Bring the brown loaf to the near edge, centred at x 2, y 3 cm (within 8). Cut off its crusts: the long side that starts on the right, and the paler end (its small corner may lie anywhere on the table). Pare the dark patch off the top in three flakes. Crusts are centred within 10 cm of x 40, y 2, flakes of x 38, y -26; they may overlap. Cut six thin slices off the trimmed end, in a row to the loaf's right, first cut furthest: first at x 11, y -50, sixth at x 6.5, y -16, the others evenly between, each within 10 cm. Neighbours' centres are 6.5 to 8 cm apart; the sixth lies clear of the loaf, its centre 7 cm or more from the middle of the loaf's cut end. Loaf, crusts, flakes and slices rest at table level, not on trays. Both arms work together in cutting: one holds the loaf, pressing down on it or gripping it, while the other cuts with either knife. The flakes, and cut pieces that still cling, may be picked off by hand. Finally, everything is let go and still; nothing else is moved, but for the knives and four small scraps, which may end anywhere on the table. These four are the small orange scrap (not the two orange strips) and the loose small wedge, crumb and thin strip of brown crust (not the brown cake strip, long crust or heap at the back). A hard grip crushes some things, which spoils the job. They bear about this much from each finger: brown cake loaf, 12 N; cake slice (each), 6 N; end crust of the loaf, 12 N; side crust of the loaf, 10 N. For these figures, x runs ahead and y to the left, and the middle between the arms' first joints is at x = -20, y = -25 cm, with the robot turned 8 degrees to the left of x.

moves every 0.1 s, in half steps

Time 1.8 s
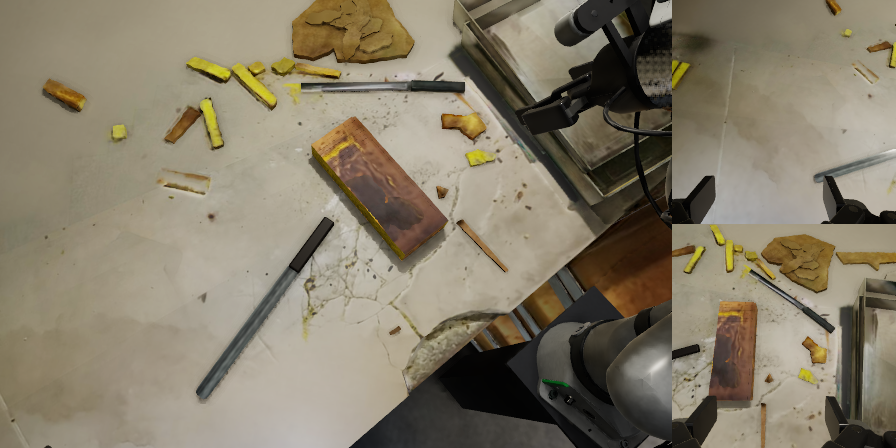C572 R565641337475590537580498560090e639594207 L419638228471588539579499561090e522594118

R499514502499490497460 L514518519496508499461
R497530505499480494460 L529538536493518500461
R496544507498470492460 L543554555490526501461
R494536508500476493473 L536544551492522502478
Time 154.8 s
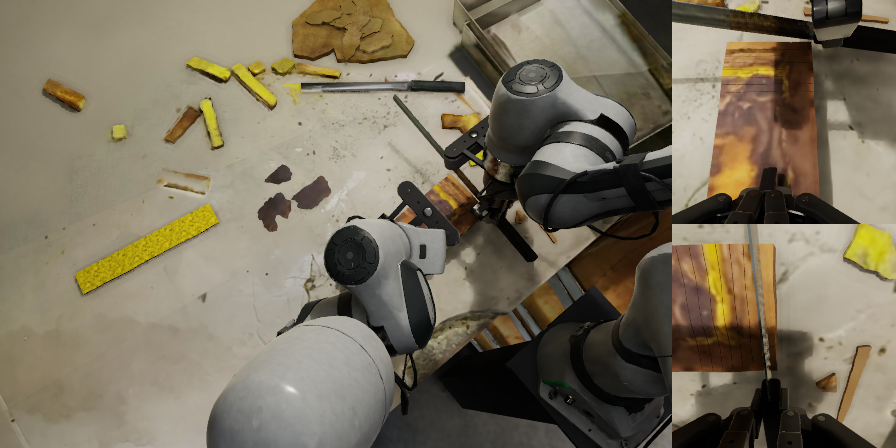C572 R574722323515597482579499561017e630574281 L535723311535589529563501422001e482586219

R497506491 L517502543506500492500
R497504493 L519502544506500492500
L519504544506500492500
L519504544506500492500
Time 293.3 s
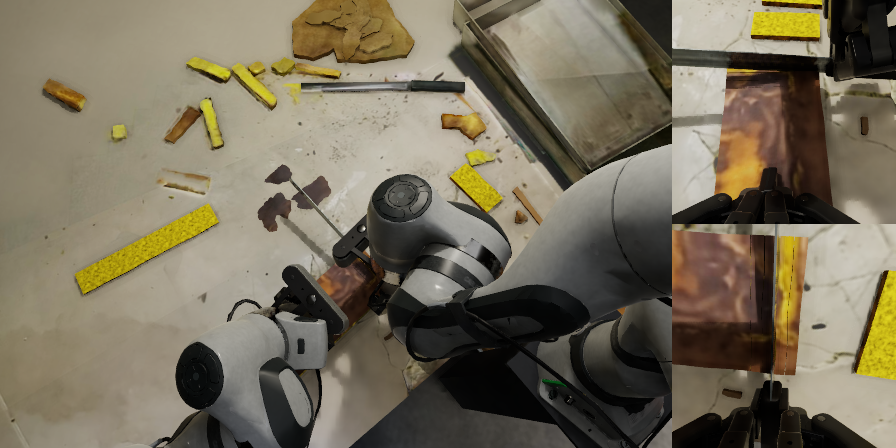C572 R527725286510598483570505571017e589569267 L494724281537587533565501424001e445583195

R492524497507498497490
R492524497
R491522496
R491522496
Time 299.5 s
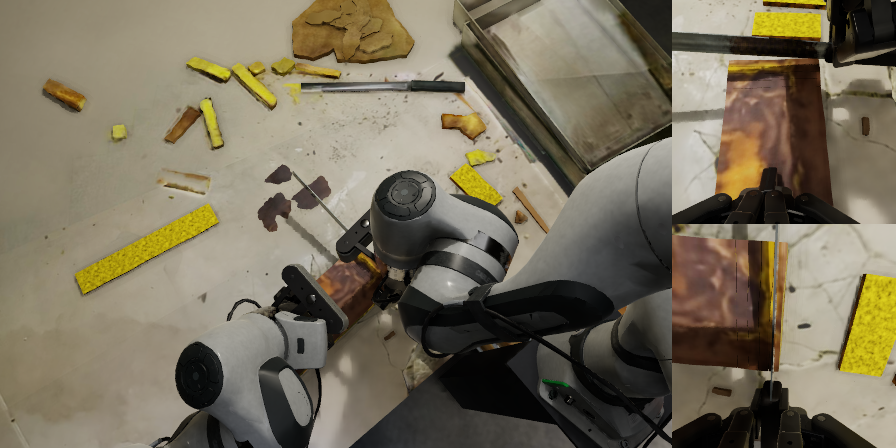C572 R529723289512598486570502571017e593568268 L493724282537587533565501424001e445583195

R496496502
R496496502
R497496501
R497498501
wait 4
R500504500
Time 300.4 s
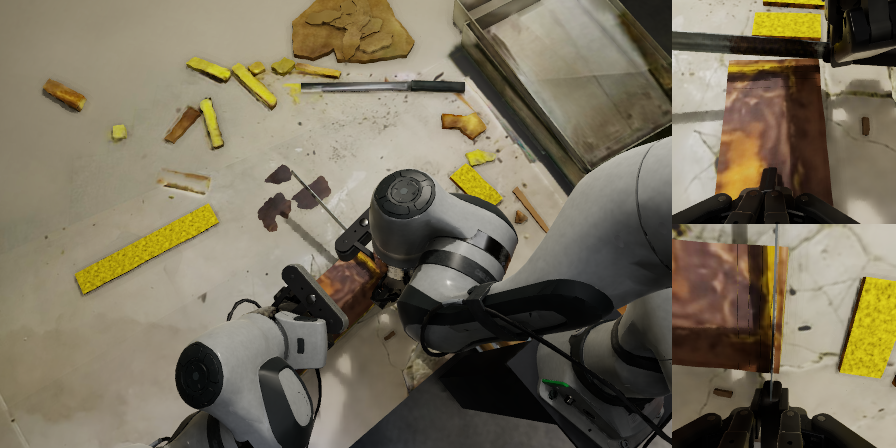C572 R529723289511598486570502571017e593568268 L493724282537587533565501424001e445583195

R498514499
R500520500
R501526503
R500526507
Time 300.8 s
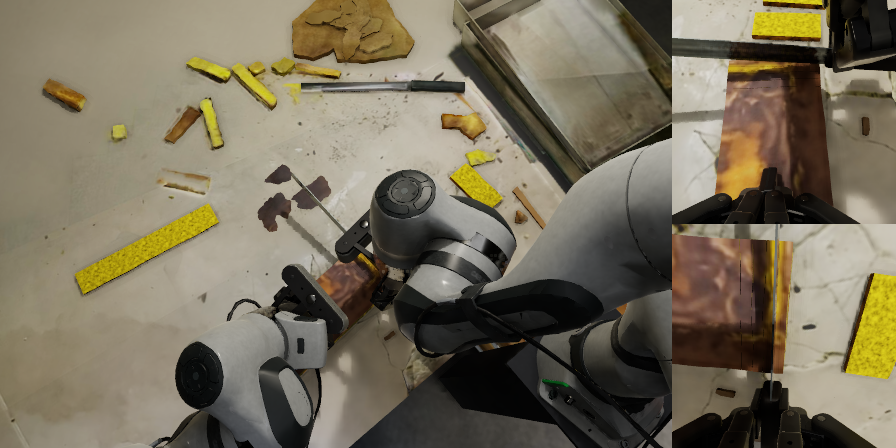C572 R529724288511598485570504571017e591568267 L493724282537587533565501424001e445583195

R500522507
R499522509
R499520509505498496490
R498522506505498496490
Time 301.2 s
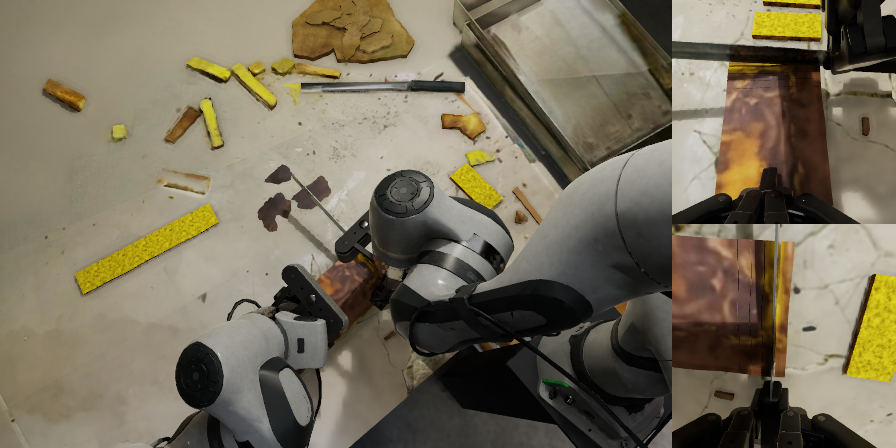C572 R529725288511598484570503571017e589569267 L493724282537587533565501424001e445583195

R499522504
R498522503
R499520502
R498520499
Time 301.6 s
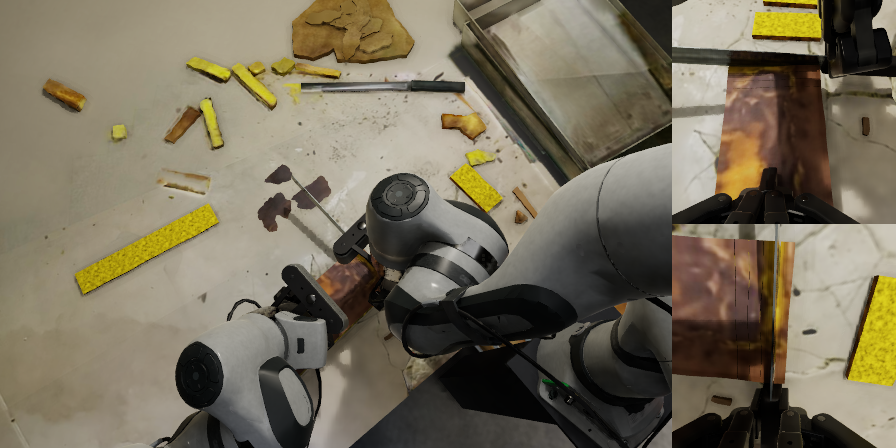C572 R528727288512598485570503571017e587569266 L493724282537587533565501424001e445583195

R498520499
R498520496
R498520496
R498520496
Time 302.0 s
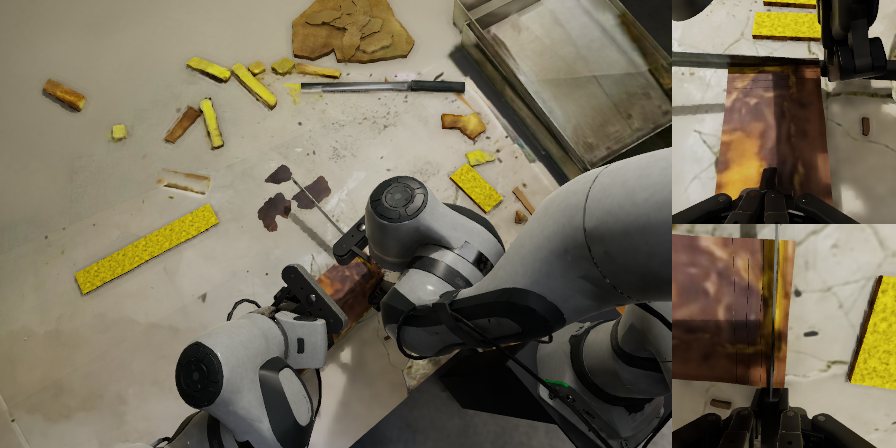C572 R528728288512598485570503571017e584570265 L493724282537587533565501424001e445583195

R497520493
R497520493
R499520494
R499518494
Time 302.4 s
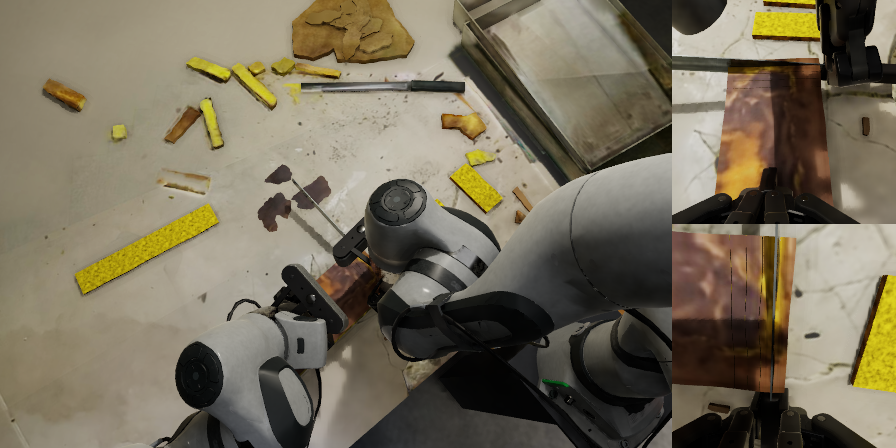C572 R528730288512598485570502571017e582571265 L493724282537587533565501424001e445583195

R499518494
R499518494
R499518494
R500500500500500500490
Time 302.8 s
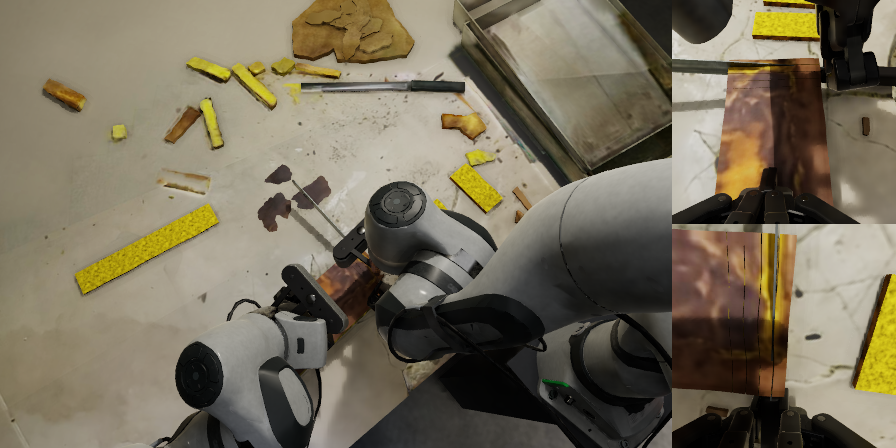C572 R528731288512598485570502571017e580571264 L493724282537587533565501424001e445583195

R500500500
hold
hold
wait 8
R505500496495500497490
